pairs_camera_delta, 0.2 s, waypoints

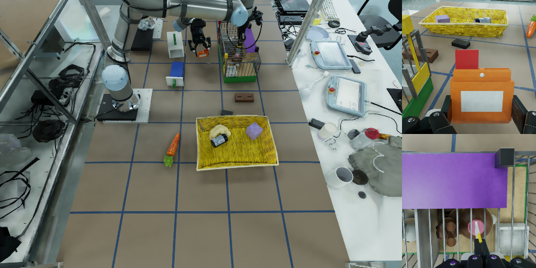R 225 -526 1202, 3 50 87, 7 86 -50, 3. L 8 -485 1257, 22 97 -8, -97 21 -12, 66. Camera 979, 0 -50 -87

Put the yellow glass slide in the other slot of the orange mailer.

R: position x=-4 y=-17 z=-32 rotation rx=+0.3 ry=+0.0 rz=-0.1 grip=-3 | L: position x=+0 y=+0 z=+0 grip=-40
